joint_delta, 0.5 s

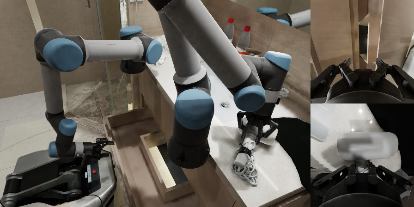R joints -211 -108 155 -133 -107 -64, 218 -387 673, -21 -21 -95, 56 -83 6, 33. L joints -342 -16 95 -106 -75 -82, -239 43 321, 90 3 -44, -44 0 -90, 85. Camera -293 -744 1270, 29 71 -64, 93 -37 0

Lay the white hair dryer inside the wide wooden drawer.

R500494498508500500468 L596269688515394518499
